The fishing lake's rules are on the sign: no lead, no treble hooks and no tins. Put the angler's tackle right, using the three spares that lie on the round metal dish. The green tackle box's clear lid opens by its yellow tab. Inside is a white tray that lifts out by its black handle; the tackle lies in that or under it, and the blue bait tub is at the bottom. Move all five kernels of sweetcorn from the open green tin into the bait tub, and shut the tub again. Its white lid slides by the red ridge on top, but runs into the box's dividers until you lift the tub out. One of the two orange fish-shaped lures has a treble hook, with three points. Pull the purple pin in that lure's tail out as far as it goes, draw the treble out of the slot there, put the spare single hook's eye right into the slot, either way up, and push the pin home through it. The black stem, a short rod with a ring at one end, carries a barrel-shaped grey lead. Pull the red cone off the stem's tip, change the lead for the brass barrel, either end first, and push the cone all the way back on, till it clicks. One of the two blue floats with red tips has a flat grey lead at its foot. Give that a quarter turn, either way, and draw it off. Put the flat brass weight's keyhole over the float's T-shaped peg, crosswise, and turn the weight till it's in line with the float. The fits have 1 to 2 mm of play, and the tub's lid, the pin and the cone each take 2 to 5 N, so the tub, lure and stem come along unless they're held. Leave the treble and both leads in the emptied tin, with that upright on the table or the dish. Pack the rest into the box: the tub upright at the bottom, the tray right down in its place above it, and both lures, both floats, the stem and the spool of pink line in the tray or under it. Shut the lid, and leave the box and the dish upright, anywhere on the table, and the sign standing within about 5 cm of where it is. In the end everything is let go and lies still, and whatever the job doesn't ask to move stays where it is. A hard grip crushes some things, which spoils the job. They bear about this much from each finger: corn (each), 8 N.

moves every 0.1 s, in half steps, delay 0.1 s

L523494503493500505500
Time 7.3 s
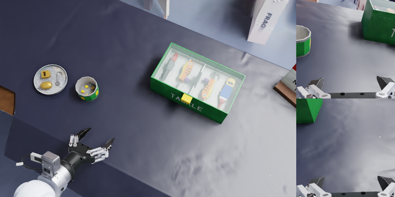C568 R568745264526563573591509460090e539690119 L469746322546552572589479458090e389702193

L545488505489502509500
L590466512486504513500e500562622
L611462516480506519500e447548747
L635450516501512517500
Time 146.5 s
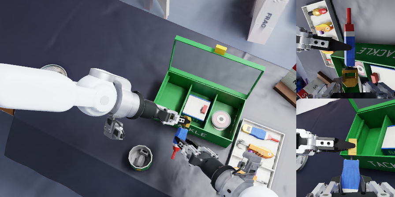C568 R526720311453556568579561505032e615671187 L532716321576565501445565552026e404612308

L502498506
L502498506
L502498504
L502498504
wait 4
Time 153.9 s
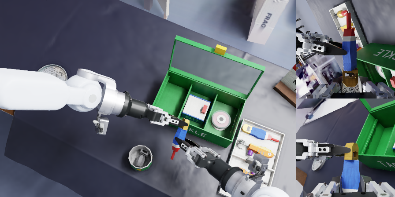C568 R526720310435538566563575520032e614671183 L532715319592534482479584550026e401627310

R500506500509486527490 L497514499490514476490
R501506502509488527490 L497514499490514476490
R501506502510488528490 L499514498490516476490
R501506502510488528490 L499514498490516476490
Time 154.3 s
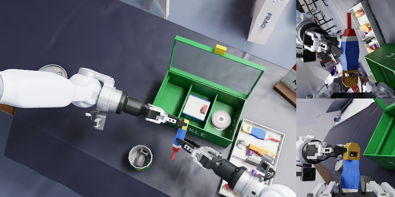C568 R525719310421516560543584534032e612677186 L531715318594511468504590544026e407640314

R501506502509488527490 L500514500490514476490e534576509
R501506502509486527490 L499514498489514474490e535580505
R501506502509488527490e476548530 L500512500490512476490
R503508503506490524490e476544530 L500514500491512480490
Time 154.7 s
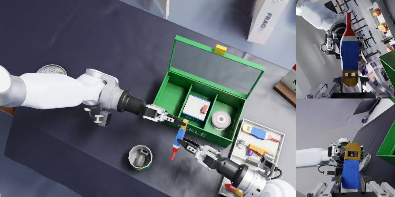C568 R525720310415499553525587543032e610683191 L531715318592493460523590536026e413651315

R502504504502494514490 L500510500496508491490
R502504506 L500512500e501520497
L498506496e492510497
L498504496
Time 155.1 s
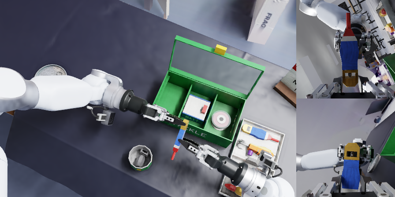C568 R526720310414493551519587545032e607687193 L532716319590488458528590534026e417657315

L498504496
L498504496
L498504496
L498504494
L498506494
L498506494
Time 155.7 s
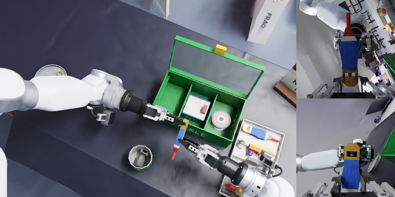C568 R526720310414493551519588544032e607687194 L532716319590488458528590534026e416658315

L498506494
L498504496
L498504496
L499502498
L500498500
L500498500500500500514
L500500500502500499513e492506497
L500500500502500499510e492506497
R498504494 L501496506
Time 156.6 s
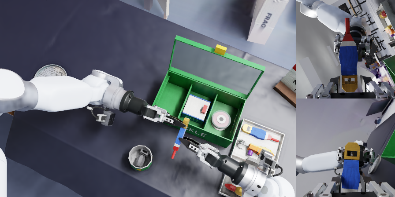C568 R526720311414492551519588544032e607687194 L531716317589488457528590534037e416658315

R498504494 L501496508
R498504496 L499496509
L501498506
L500498504
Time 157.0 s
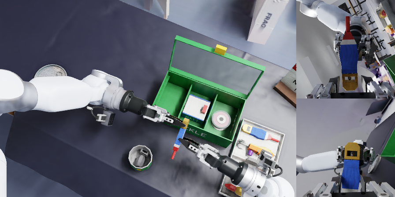C568 R526720311414493551519588544032e607687194 L531716318590488457528590534037e416658315

L502498504
L481500512
L460504519
R498502512493504490490 L441508525502498510500
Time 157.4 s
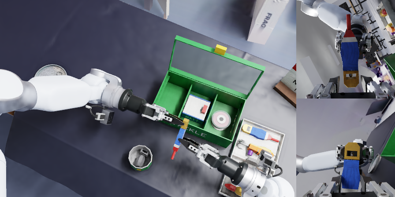C568 R526720311414493551519588544032e608686194 L528715320590487457529589534037e412657314

R497506523485506480490 L432508525504496520500e429472482
R496496541477508466490 L430490519508492538500e391428468
R496494556470512456490 L436476512510488550500
R492484562469512452490 L435460501514488557500
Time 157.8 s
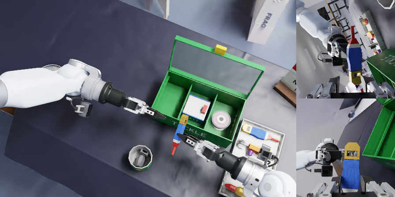C568 R526725319420523556543587525032e610681196 L514717326592515464501592540037e396646308

R487488560466510451490 L430464495514488564500
R485488563468510451490e505456602 L426460495514488564500
R489488566467510449490e497446630 L429458496514490564500
R490496563465510448490 L429462498515490565491
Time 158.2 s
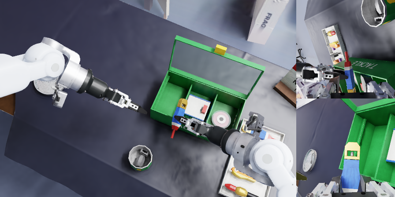C568 R525726332445569548576565494032e608672218 L496712327573564478449573545036e382620295

R491496567465512448490 L429464502517490565491
R497500569465514448490 L415472504517488571493
R499500570465514448490 L409474506518486573500
R501502565470512454490e397434642 L414476506516488569500e629334456
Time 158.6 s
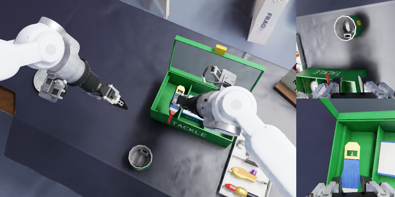C568 R524727342476592532591533475032e598663244 L483706329541591490420540544029e391594288

R503502558473512462490 L416476507516490567500e654354454
R511518537483510475490 L429482511513490555500
R508526523493504488490 L449486507509492542500
R512522508496502495490 L471496504505496522500
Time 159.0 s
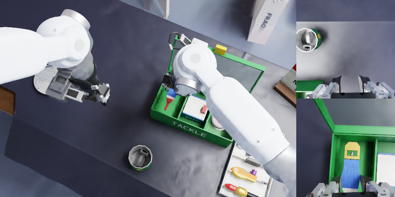C568 R524730350495598520594512468032e583656262 L469702330502600500408502540029e414572281

R503508503 L491498504502500506500
L494502502
hold
hold
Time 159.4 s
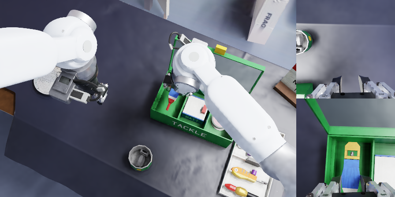C568 R524730350495598520594511468032e582656262 L469702330501600501408501540029e418570280

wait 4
R500518500
R500538500497500499490
R500560496
R499566498
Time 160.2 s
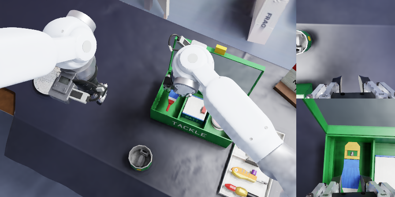C568 R524736351495598519594511468032e581659262 L468702330501600501408501540029e417570280

R503568497
R501566497
R501554497
R501544497
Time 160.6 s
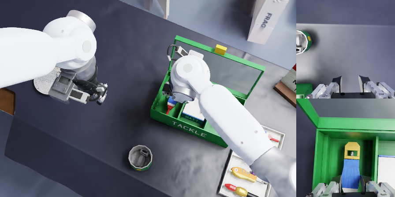C568 R525749351495598519594511467032e579664262 L468702330501600501408501540029e417570280

R502528499
R501518497
R499510498
R499510498
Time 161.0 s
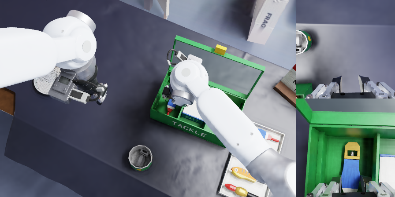C568 R525752350495598518594511467032e578666262 L468702330501600501408501540029e417570280

R500508500
R500504500
R501504497
R501504497
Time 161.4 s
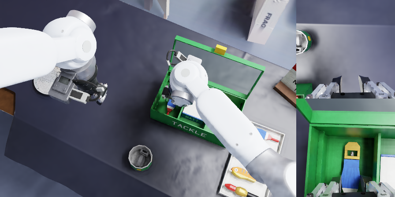C568 R525753351495598519594511467032e578666262 L468702330501600501408501540029e417570280

R501504497
R501504497
R501504497
R501504497
R501504497499500498514
R501504497499500498509
R500502500500500500506
R504500500
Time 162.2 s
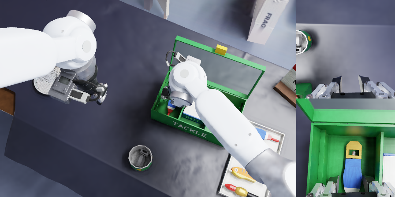C568 R524753350495598518594511468040e578666262 L468702330501600501408501540029e417570280

R503498501
hold
hold
hold
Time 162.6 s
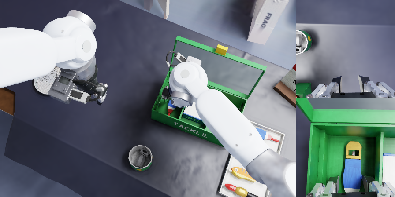C568 R525753350496598518594510467039e579665262 L468702330501600501408501540029e417570280

R500480500
R502462499
R502434495
R501420487
R498410486503496501500
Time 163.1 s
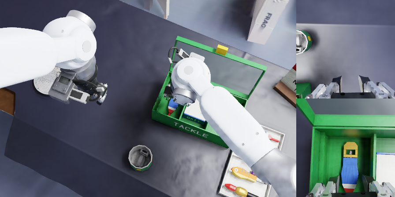C568 R526741348496598518594509467039e583661260 L468702330501600501408501540029e417570280

R499408483503494501500
R524420475511480495500
R548432469520466491500
R572448454523456488500
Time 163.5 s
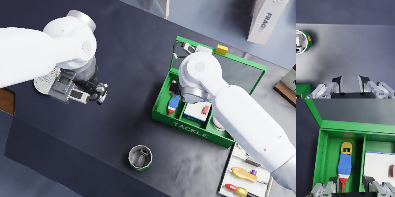C568 R533728343498597524598507479039e592651254 L468702330501600501408501540029e417570280

R581452446526448485500e595364403
R591466437524442485500e573282397
R613478428519438479500e545280392
R629498415506436478500e515316398
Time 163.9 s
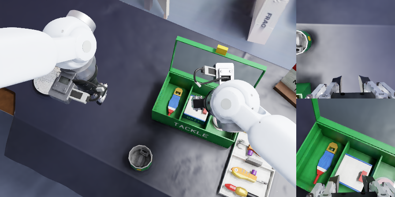C568 R549720336495591541599498516039e605628237 L468702330501600501408501540029e417570280

R629504410497434477500e506366406
R632512413486434478500e500412433
R630522416478438479500e493442459
R622542428472444479500
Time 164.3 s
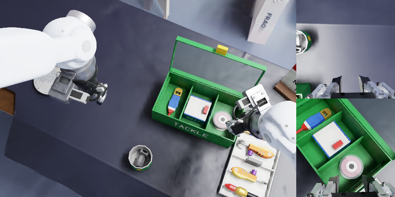C568 R571722320490594532580488560039e605608226 L468702330501600501408501540029e417570280

R616556440467448479500
R591572453468452481500
R579582462471456482500
R557572469477466486500e464516568
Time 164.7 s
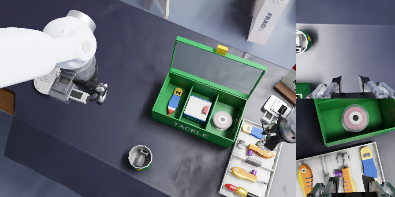C568 R590736310496600508550495586039e600605233 L468702330501600501408501540029e417570280

R541552478482476488500e472514551
R521524489491488493500
R507510495
hold
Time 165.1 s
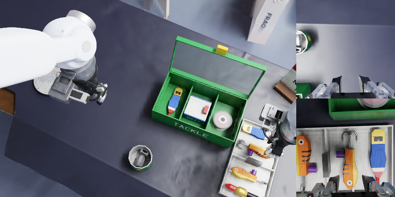C568 R595742308501600500541499591039e597609241 L468702330501600501408501540029e417570280

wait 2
R497518499
R497538499499498503500
R495548498
R498546501
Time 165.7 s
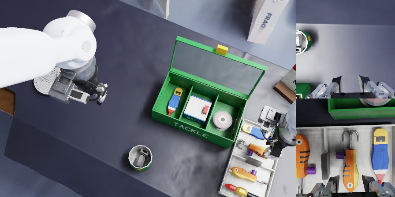C568 R595749307500600500541500591039e597612243 L468702330501600501408501540029e417570280

R496532502
R496522502
R495512504
R495508504
